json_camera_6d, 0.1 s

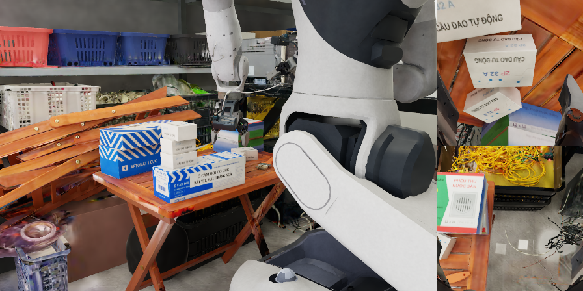R 215 -247 1380, -58 43 70, 71 -16 69, 126. L 34 0 1191, -1 97 23, -96 -8 28, 100. Camera 334, 0 -97 -22
{"right": {"position": [0.215, -0.247, 1.380], "rotation": [-0.407, -0.889, 0.211, 0.710, -0.162, 0.686], "gripper": 0.126}, "left": {"position": [0.034, 0.000, 1.191], "rotation": [-0.286, 0.218, -0.933, -0.958, -0.077, 0.276], "gripper": 0.100}}

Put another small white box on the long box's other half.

{"right": {"position": [0.215, -0.247, 1.380], "rotation": [-0.407, -0.889, 0.211, 0.710, -0.162, 0.686], "gripper": 0.126}, "left": {"position": [0.040, 0.003, 1.197], "rotation": [-0.292, 0.216, -0.932, -0.956, -0.068, 0.284], "gripper": 0.100}}
